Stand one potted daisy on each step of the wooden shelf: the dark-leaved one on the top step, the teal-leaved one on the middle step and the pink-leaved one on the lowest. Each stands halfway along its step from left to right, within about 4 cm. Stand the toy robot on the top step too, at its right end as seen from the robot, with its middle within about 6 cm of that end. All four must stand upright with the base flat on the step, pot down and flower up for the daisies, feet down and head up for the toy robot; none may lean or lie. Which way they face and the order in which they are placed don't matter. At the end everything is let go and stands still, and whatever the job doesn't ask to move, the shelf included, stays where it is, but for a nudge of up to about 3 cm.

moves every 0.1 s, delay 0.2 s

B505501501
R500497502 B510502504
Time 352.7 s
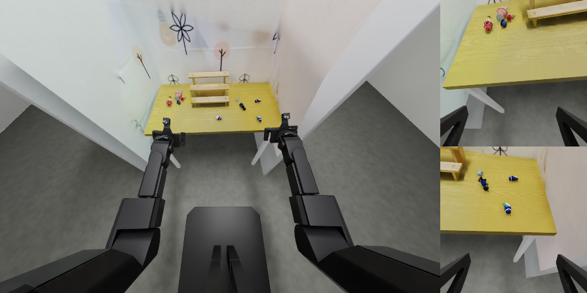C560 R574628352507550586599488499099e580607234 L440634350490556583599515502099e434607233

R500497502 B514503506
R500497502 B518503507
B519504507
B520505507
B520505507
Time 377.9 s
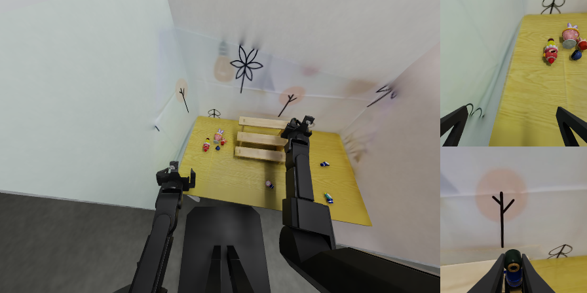C560 R590612353528507596596501472020e569611230 L457635300489556582599515503099e447601185

R499496504
R500496503
R501497503
R501498501
hold
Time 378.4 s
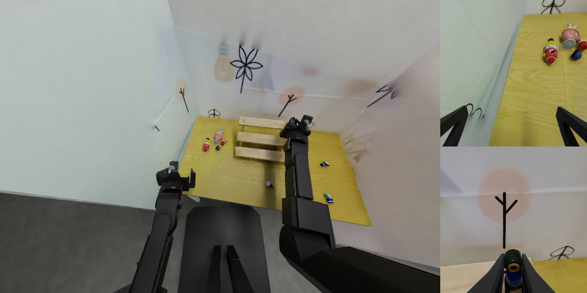C560 R589612354527507596596500473020e569611231 L457635300489556582599515503099e447601185

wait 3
R502501507501500501490
R504503513502500502490
R504503511
R505506507501501503490
R504509504501501503490
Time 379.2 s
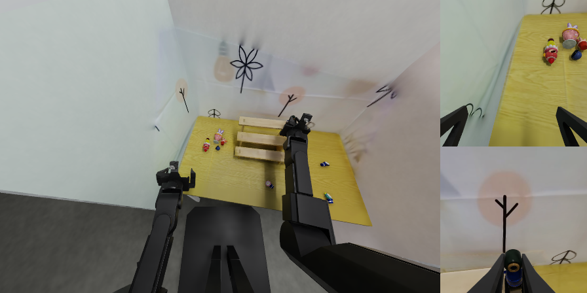C560 R589612357527505596596500473020e570610234 L457635300489556582599515503099e447601185

R504510505
R504507505500500503490e506498505
R504507502
R504508500
R499506500
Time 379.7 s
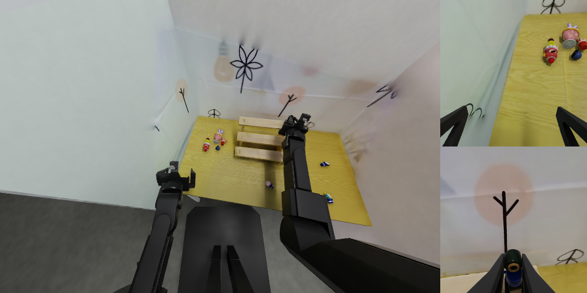C560 R590615360527505596596504473020e571610237 L457635300489556582599515503099e447601185

R498506500
R498507500
R498507500
R499506499
R499506499
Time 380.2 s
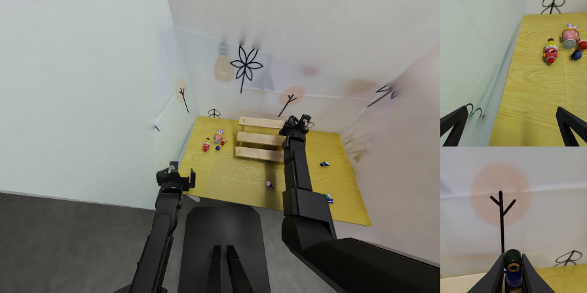C560 R591615360527503596596504473020e572610237 L457635300489556582599515503099e447601185

R499506498
R499506498
R499506498
R499506499
R499505499
R499505499
R499504499
R499504500
R499503500
R500503499
R500503499
R500503499
R500503499
R500503499
R500502499
R500502499
R500502499
R500502499
R500502499500500500534
R500502499500500500534
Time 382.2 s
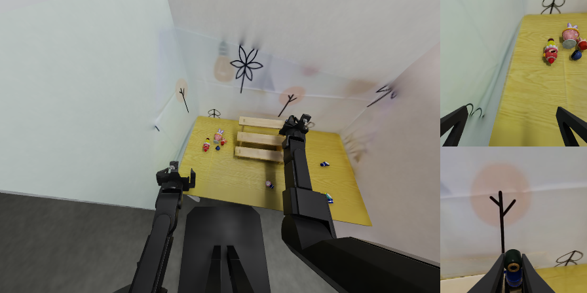C560 R591615361527503596596504473020e572610237 L457635300489556582599515503099e447601185

R498494492501500499525
R496483485503500499506
R495481473500503502500
R494480466497506505500
R492476474501505504500
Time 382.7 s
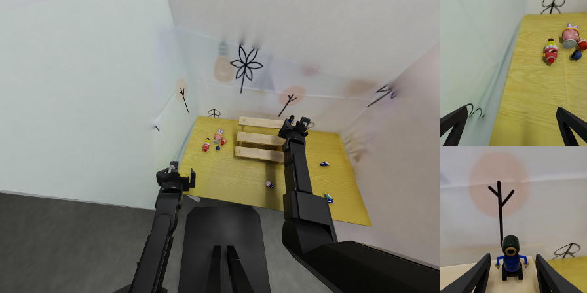C560 R591618358527507596596503473052e572610235 L457635300489556582599515503099e447601185

R502485477499506506500e494501482
R515496474495509508500e499500483
R510496479497506504500
R514501484497507505500
R522506486495509508500
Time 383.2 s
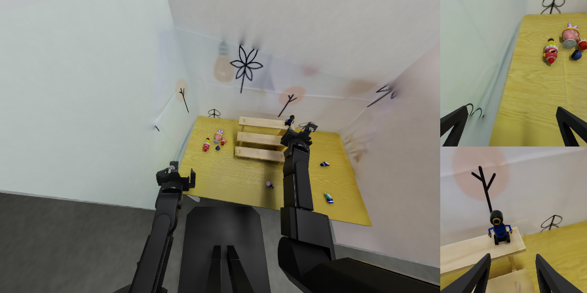C560 R592620343536524590591511460052e567611224 L457635300489556582599515503099e447601184

R520503488497508506500e505499497
R521504490496508506500e508499500
R523510489493508507500
R524504493496507504500
R529504494496508504500
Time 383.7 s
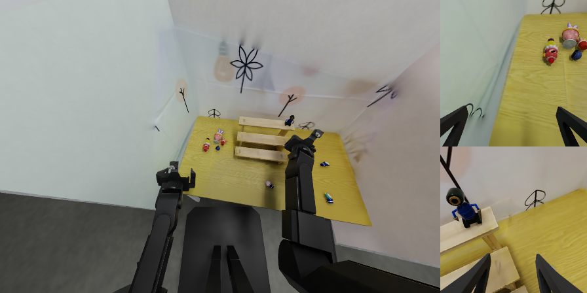C560 R598628337542540581584517448052e567611222 L457635300489556582599515503099e447601184

R533508494493509507500
R531500499496508504500e515498512
R532496503498508504500e516498515
R533503500495509506500
R528500502497508504500
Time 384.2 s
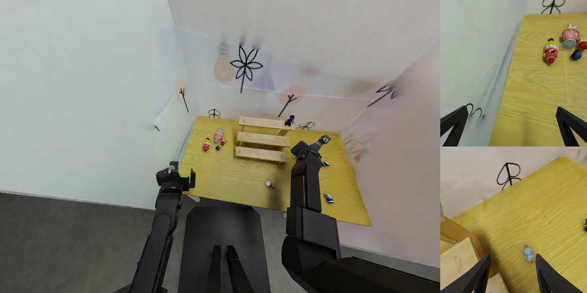C560 R608639330544560567573518435052e570611224 L457635300489556582599515503099e447601184

R531499503496508504500
R535503499494510507500
R533498503497508504500
R534497502496508504500
R534503499494509507500
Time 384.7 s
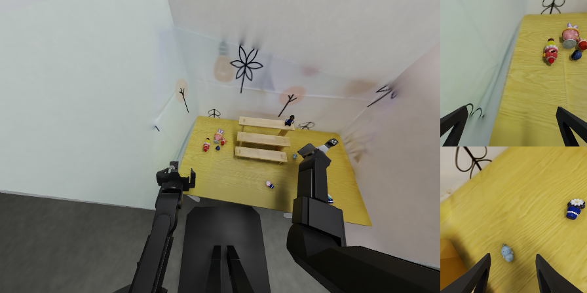C560 R620647326543575551562517423052e575610230 L457635300489556582599515503099e447601184

R533498503497508504500
R536497502496509504500
R535502500493510508500
R533497503496508505500
R535494503497508503500
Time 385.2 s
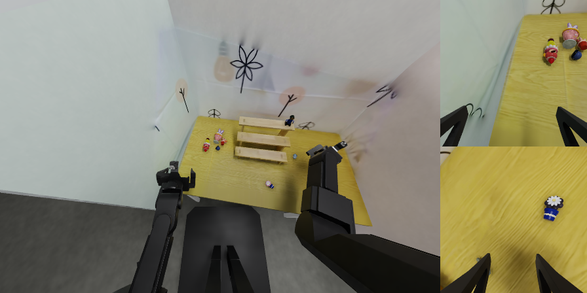C560 R631654323538587533549512414052e583607237 L457635300489556582599515503099e447601184

R531499500495508505500
R532499501495508505500
R525492504499505502500
R519492505500504502500
R517494503499505502500
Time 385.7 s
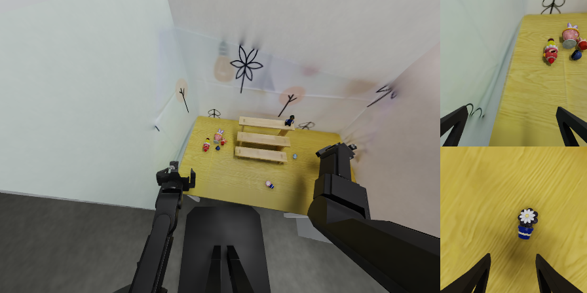C560 R644658320531593517538505407052e592602246 L457635300489556582599515503099e447601184

R521491505499505502500
R521488507501504501500
R518489507501504500500
R515491506501503500500
R514491507501503500500
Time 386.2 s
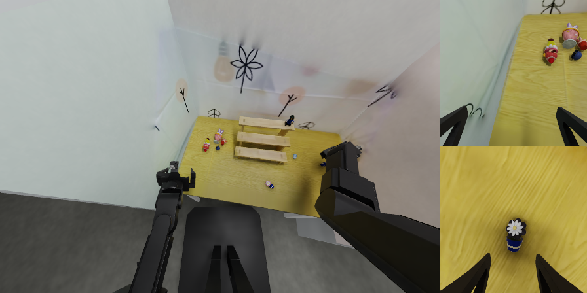C560 R649659318527596510532501405052e597599250 L457635300489556582599515503099e447601184

R516489506501503500500
R515488507501503500500
R513488508502502499500
R510488509503502499500
R508488509504501498500
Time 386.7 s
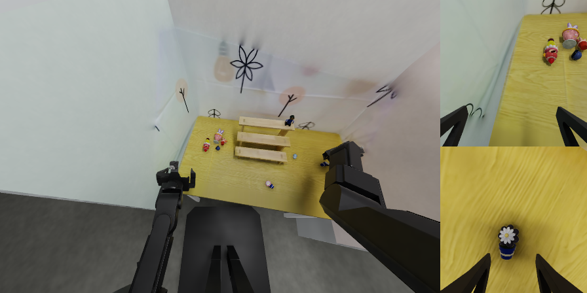C560 R652661317524597505530498405052e600597253 L457635300489556582599515503099e447601184

R509486510504501498500
R508487510504501498500
R509487510504501498500
R507488508503501499500
R506491506
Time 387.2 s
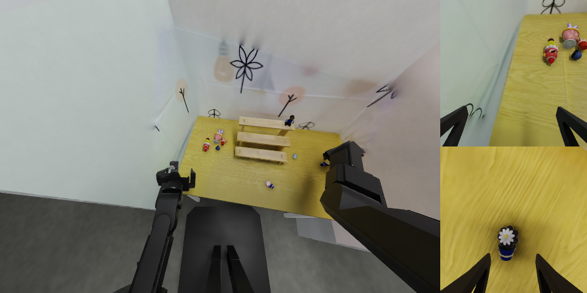C560 R652661317523597506529499404052e600597253 L457635300489556582599515503099e447601184

R503495503
hold
hold
hold
hold
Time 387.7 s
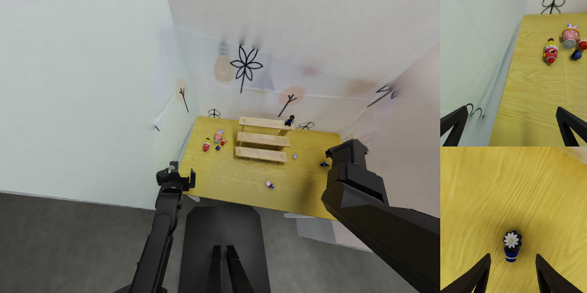C560 R654658319524597508528500404052e601596254 L457635300489556582599515503099e447601184

R499509502499501501500
R499517503498501502500
R497521502496501504500
R498516497496501503500
R500514495497500503500
R501513496
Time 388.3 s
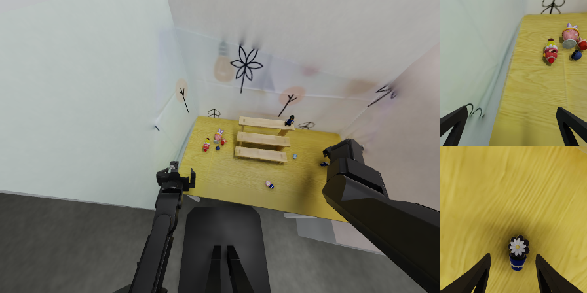C560 R654662321524597507528500404052e601594258 L457635300489556582599515503099e447601184

R501511497
R500510498
R499507497
R500507496
R502508497
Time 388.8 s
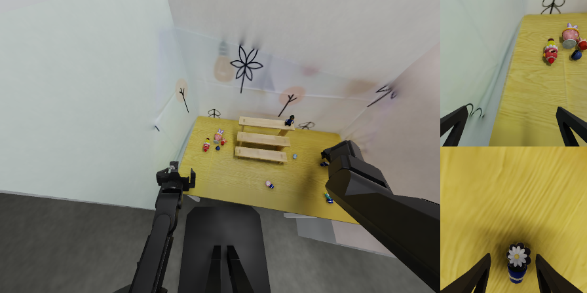C560 R654666321522597506528499404052e603591261 L457635300489556582599515503099e447601184

R501509497
R500506498
R498504497
R499502497
R499502497
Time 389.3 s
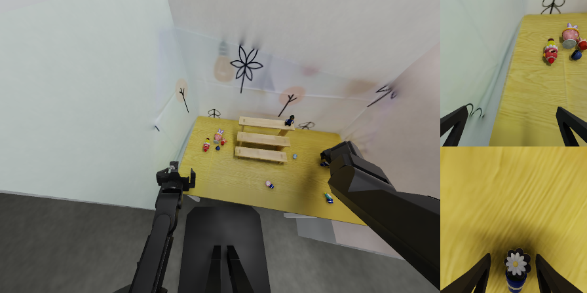C560 R655669321522597505528499404052e604590263 L457635300489556582599515503099e447601184

R500502498
R499502497
R499502497
hold
R500501498
R500501498
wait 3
R500501497500500500460
R500502495500500500460
R500501497500500499473
R500502496500500499484
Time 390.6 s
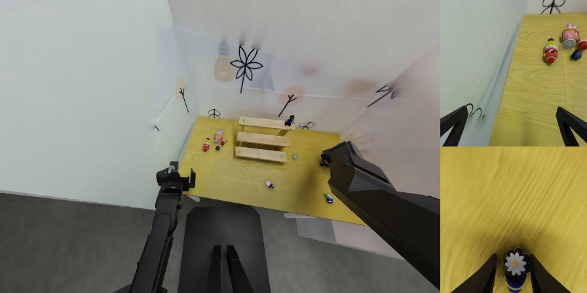C560 R655669321522597505528499404032e604590263 L457635300489556582599515503099e447601184

R499502497500500500484
R498502497500500500484
R495496497
R492489497501498499490
R484480503507494493490
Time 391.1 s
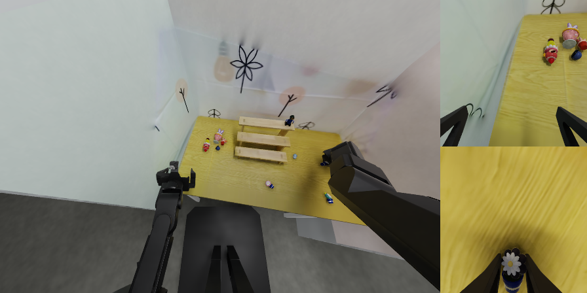C560 R655668320522597505527499404027e603591261 L457635300489556582599515503099e447601184

R471476509511490490490
R455474514513487490490
R452467518514487488490
R456467520516487488490
R459474517515487489490
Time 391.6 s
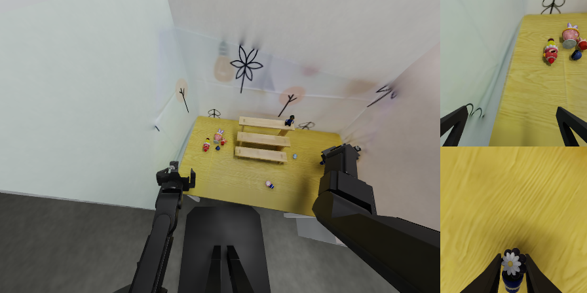C560 R648660320529594518535507407027e595601248 L457635300489556582599515503099e447601184

R463480510513488490490
R460482510513488490490
R458483511513488491490
R457484511513488492490
R459484510513488491490
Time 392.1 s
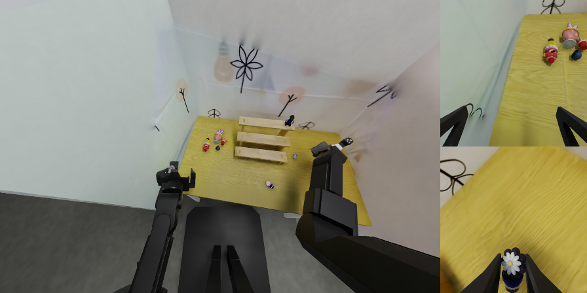C560 R631646328542576550558520421027e581608234 L457635300489556582599515503099e447601184

R458484509512488491490
R457486509512488492490
R457486510513488492490
R458487510512488492490
R458488509511488492490
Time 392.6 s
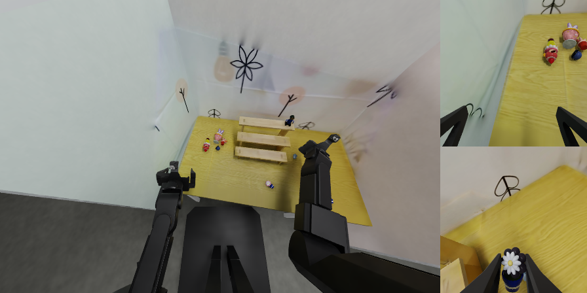C560 R615636334542552574577524440027e574610224 L457635300489556582599515503099e447601184

R458487510512488491490
R458487509512488491490
R458489509511488492490
R458490510510488491490
R458492511510488491490
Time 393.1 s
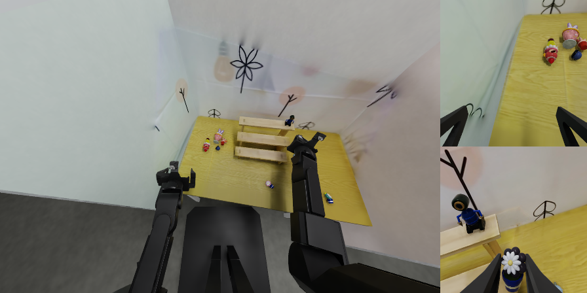C560 R598627340532525591591520463027e573610220 L457635300489556582599515503099e447601184

R459494511510488492490
R462495511510488491490
R462493513511489490490
R477497510505493494490
R480495513505493495490
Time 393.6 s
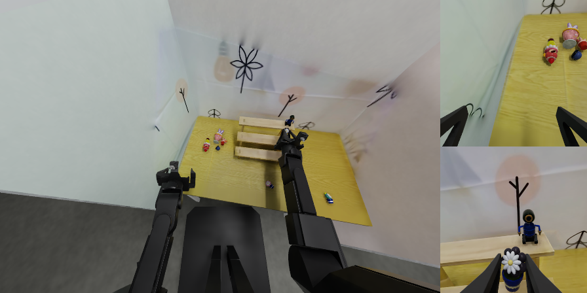C560 R580620345515499599598510485027e573610221 L457635300489556582599515503099e447601184

R480486516509492493490
R477489517507492494490
R485493512505495496490
R488497511504496496490
R488497512504496495490
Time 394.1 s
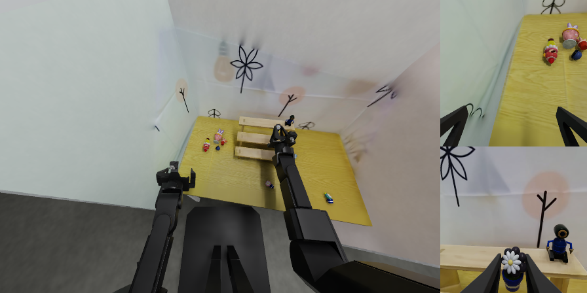C560 R571618349504487599600502496027e575610225 L457635300489556582599515503099e447601184

R488496514504495496490
R489495513504496497490
R491496511503497497490
R490496510503496497490
R490496510503496496490
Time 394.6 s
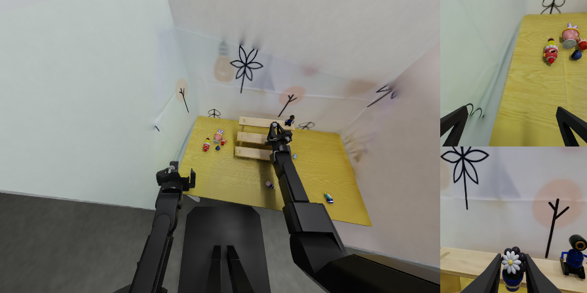C560 R568617352498480598600497501027e577609230 L457635300489556582599515503099e447601184

R492496510503497496490
R493496508502498498490
R494497506
R495496505
R495496505
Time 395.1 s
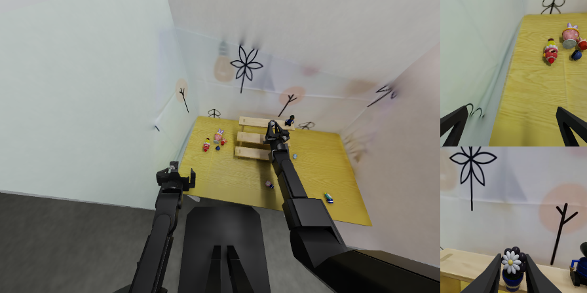C560 R566617354495477597600494504027e577609233 L457635300489556582599515503099e447601184

R495496505
R497496504
R498498502
hold
hold
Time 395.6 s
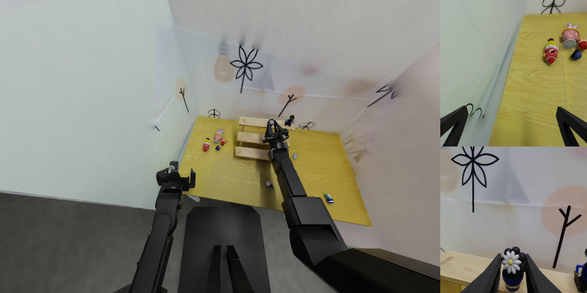C560 R564616355494476597600493505027e577609234 L457635300489556582599515503099e447601184

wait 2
R499501508499499501490
R498503513498499502490
R499501512
R499504508499500502490
R498509505499499503490
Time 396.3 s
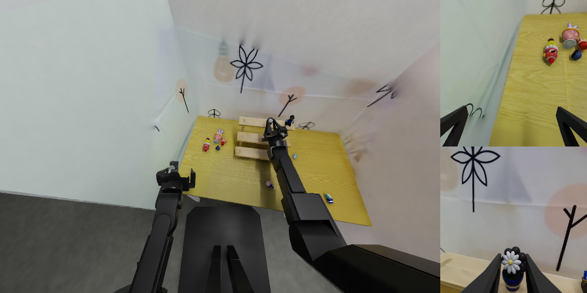C560 R564617358493477597600493506027e577609236 L457635300489556582599515503099e447601184

R498509506499500503490
R498507506499500502490
R497504504
R497505501
R497507499
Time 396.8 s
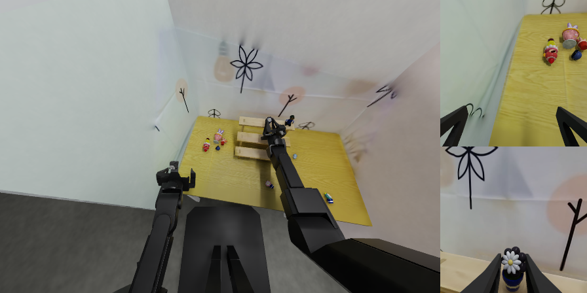C560 R564619361492478597600495507027e577608240 L457635300489556582599515503099e447601184

R497506499
R497504500
R497504500
R497504500
R497504499
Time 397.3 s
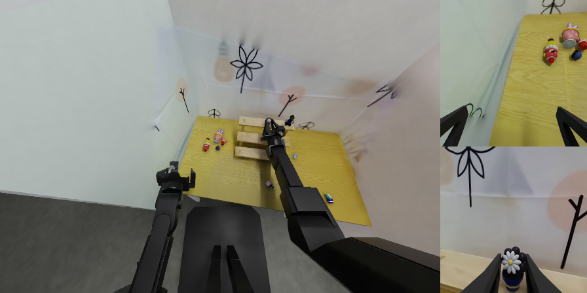C560 R564621362492478597600495507027e577608241 L457635300489556582599515503099e447601184

R496504499
R497503499
R497503499
R497503499
R497503499
R498503499
R499503499
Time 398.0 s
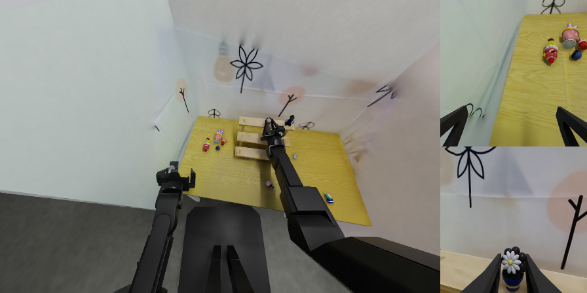C560 R564621362492477597600495507027e577608242 L457635300489556582599515503099e447601184

R500503499
R500503499
R500503499
R500503499
R500503499
R500502499
R500502499
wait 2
R500501500499500501528
R500501500499500501528
R500495492501500500521
R501488485
R505490471497500500500
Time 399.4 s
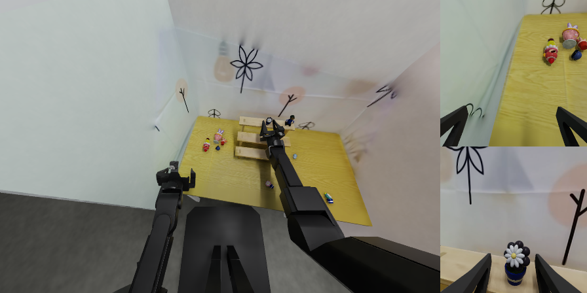C560 R564622362492479598600496507052e577608240 L457635300489556582599515503099e447601184

R510493463491501499500
R509489470495500499500
R517487475496501499500
R525494474490501498500
R523493475493501498500
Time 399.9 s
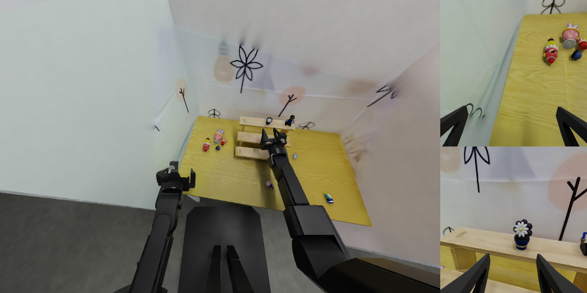C560 R563625349492494599600498508053e578609226 L457635300489556582599515503099e447601184

R523499472491501497500
R523500473488501498500
R523494477493501497500
R524496476492501497500
R523500474488500498500
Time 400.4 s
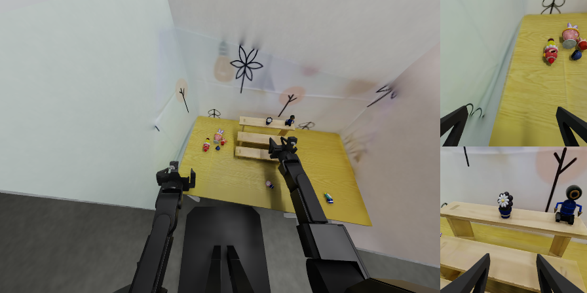C560 R572629338493517598600498508053e584607215 L457635300489556582599515503099e447601184

R522497477491500497500
R524498478491501497500
R524500477489500498500
R522498479492500497500
R525499478490501497500
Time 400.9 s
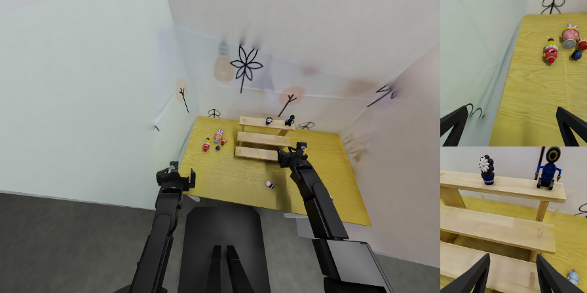C560 R580634326493539592600499508053e590603206 L457635300489556582599515503099e447601184

R523501476488500498500
R523497481492500497500
R525500479490500497500
R524501478488500498500
R524499481491500497500
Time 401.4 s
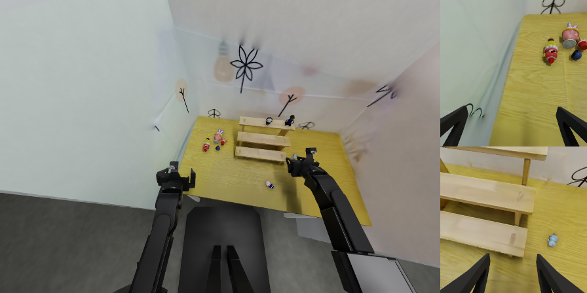C560 R590640315495560580600499507053e597599200 L457635300489556582599515503099e447601184

R525500481490500497500
R525503479487499498500
R525500482491500497500
R527501482490500496500
R526507477486500498500
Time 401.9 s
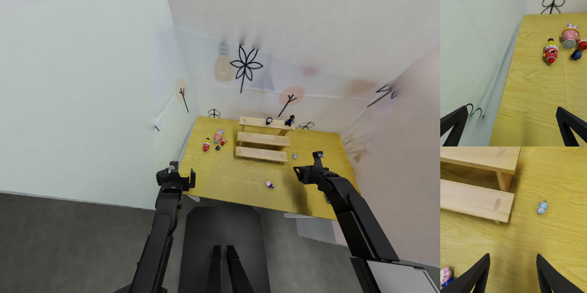C560 R600644305496576564600499508053e605594197 L457635300489556582599515503099e447601184

R527504482489500497500
R529504482489500497500
R528507479486500498500
R528505482489501497500
R529504483489500497500
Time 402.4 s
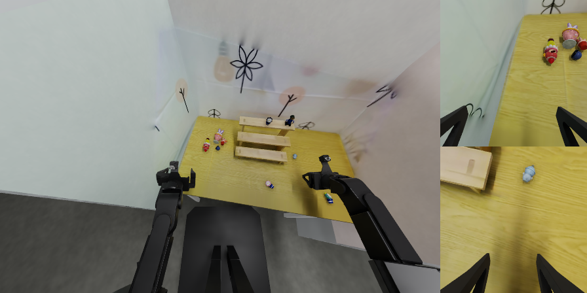C560 R610649295497589545600499508053e612589198 L457635300489556582599515503099e447601184

R529506480486500498500
R529504484489500497500
R527503488490500498500
R526503488488500499500
R528502491490500497500
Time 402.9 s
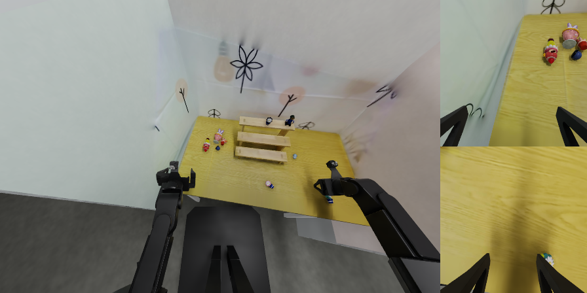C560 R623654285500597522600498507053e619583200 L457635300489556582599515503099e447601184

R517497503496499498500
R511496504497499499500
R512497502496499499500
R515496503496499499500
R513495504497499499500
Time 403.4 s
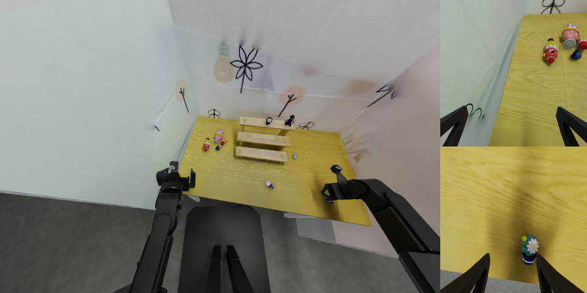C560 R632658278501600506600498506053e623580203 L457635300489556582599515503099e447601184

R511495505498499498500
R508495505499499499500
R508495506499498499500
R509494506499499499500
R509494506499499499500
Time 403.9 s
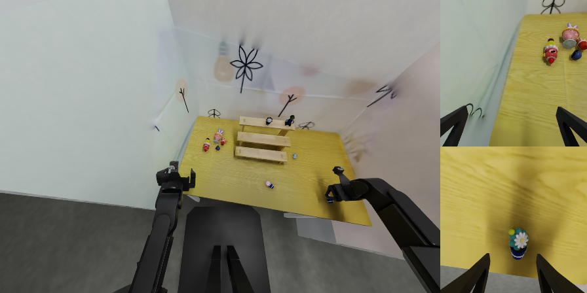C560 R636659276502600499600498506053e626579205 L457635300489556582599515503099e447601184

R506494507
R504494509
R502493510
R502492510
R502492510
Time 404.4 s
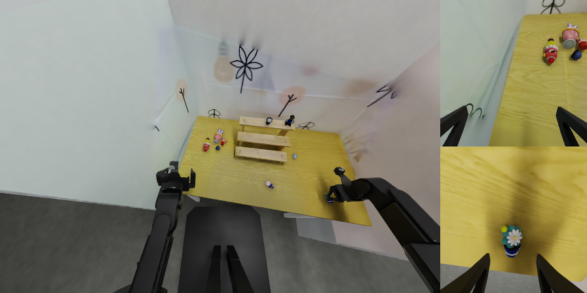C560 R638660275502600495600498506053e627578207 L457635300489556582599515503099e447601184

R502492510
R501493508
R499496504
R498498502
R499499501
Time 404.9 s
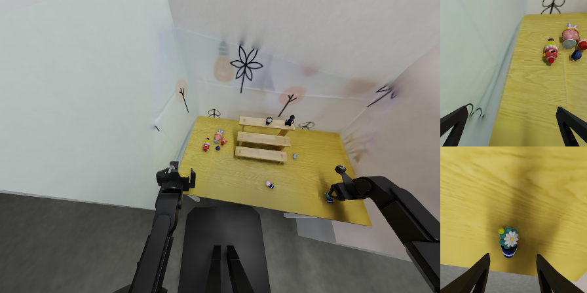C560 R639658276503600496600498506053e627578208 L457635300489556582599515503099e447601184

hold
hold
R497508499498499500500
R496516498496498501500
R495519498495498502500
R498516496496500501500
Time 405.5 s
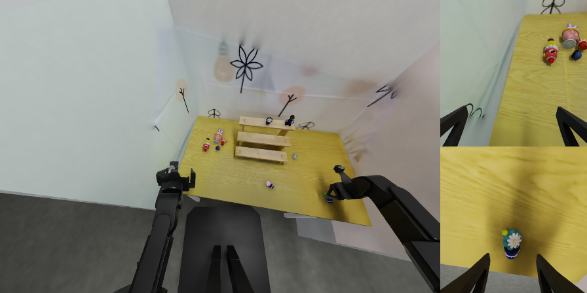C560 R638659277502600495600498509053e627578208 L457635300489556582599515503099e447601184

R499514495
R499513495
R498513496
R497513497
R495511497
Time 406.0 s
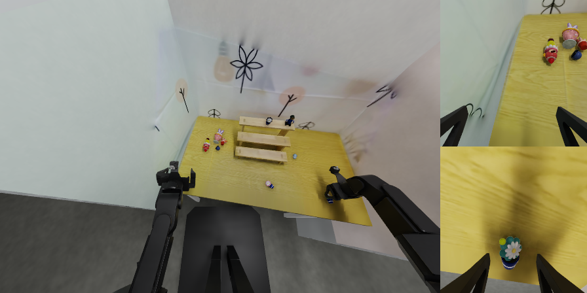C560 R639664277502600492599498511053e627579212 L457635300489556582599515503099e447601184

R494512496
R494513496
R494513496
R494510497
R495508497
